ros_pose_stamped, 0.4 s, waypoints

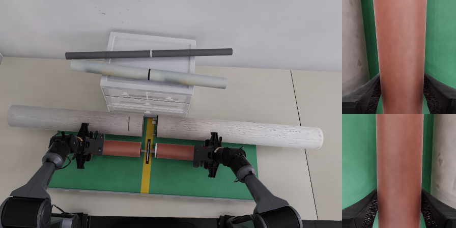R 264 -189 89, 28 23 -93, 96 -4 28, 57. L 279 256 89, 25 -13 -96, -96 4 -26, 57. Camera -15 0 1124, 39 -5 -92, 2 -100 6
right_pose: {position: {x: 0.2637, y: -0.1895, z: 0.0887}, orientation: {x: 0.699, y: 0.691, z: 0.184, w: 0.015}}
right_gripper: {position: 0.0567}
left_pose: {position: {x: 0.2792, y: 0.2562, z: 0.0887}, orientation: {x: -0.681, y: 0.718, z: -0.135, w: 0.049}}
left_gripper: {position: 0.0565}

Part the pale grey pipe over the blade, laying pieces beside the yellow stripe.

right_pose: {position: {x: 0.2634, y: -0.1898, z: 0.0868}, orientation: {x: 0.699, y: 0.691, z: 0.183, w: 0.015}}
right_gripper: {position: 0.0693}
left_pose: {position: {x: 0.2794, y: 0.2563, z: 0.0875}, orientation: {x: -0.680, y: 0.718, z: -0.140, w: 0.050}}
left_gripper: {position: 0.0697}
